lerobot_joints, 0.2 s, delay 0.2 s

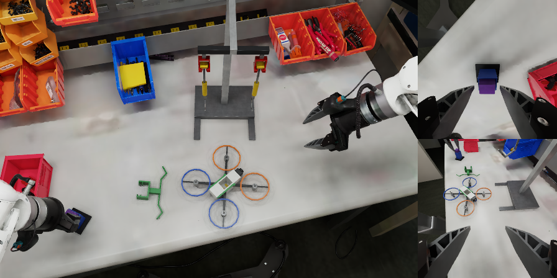R joints 53 -19 -47 -90 55 25 73, 436 -252 169, 19 58 -79, 95 -30 1, 64. L joints -81 -39 103 -102 97 -34 39, 396 384 65, 21 -14 -97, 61 79 2, 48. Camera 85 87 916, 46 -10 -88, -22 -98 0
{"right_j1.pos": 53.4, "right_j2.pos": -18.9, "right_j3.pos": -46.7, "right_j4.pos": -89.7, "right_j5.pos": 54.6, "right_j6.pos": 25.1, "right_j7.pos": 73.4, "right_grip.pos": 81, "left_j1.pos": -81.3, "left_j2.pos": -39.4, "left_j3.pos": 102.8, "left_j4.pos": -101.6, "left_j5.pos": 96.8, "left_j6.pos": -34.3, "left_j7.pos": 39.1, "left_grip.pos": 60}

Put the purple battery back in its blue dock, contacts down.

{"right_j1.pos": 53.4, "right_j2.pos": -18.9, "right_j3.pos": -46.7, "right_j4.pos": -89.7, "right_j5.pos": 54.6, "right_j6.pos": 25.1, "right_j7.pos": 73.4, "right_grip.pos": 82, "left_j1.pos": -87.7, "left_j2.pos": -43.2, "left_j3.pos": 105.7, "left_j4.pos": -100.8, "left_j5.pos": 98.0, "left_j6.pos": -35.0, "left_j7.pos": 46.3, "left_grip.pos": 61}
